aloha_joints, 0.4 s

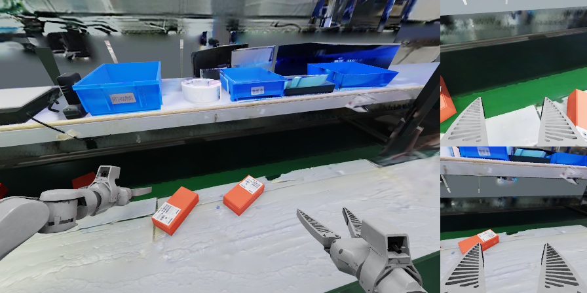R joints -127 3 9 -164 4 -18 7, 348 -263 217, 93 0 -36, 1 -100 3, 119. L joints 72 48 -15 -124 -66 52 22, 543 371 91, 74 -2 -67, -3 -100 -1, 118. Base. Camera 53 27 657, 81 -1 -58, -1 -100 0
[1.253, 0.837, -0.268, -2.157, -1.145, 0.905, 0.383, 0.98, -2.211, 0.061, 0.163, -2.854, 0.075, -0.313, 0.120, 0.99, 0.000, 0.000, 0.000]

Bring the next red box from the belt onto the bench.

[1.124, 0.747, -0.287, -2.013, -1.197, 0.941, 0.578, 1.00, -2.211, 0.061, 0.163, -2.854, 0.075, -0.313, 0.120, 0.99, 0.000, 0.000, 0.001]
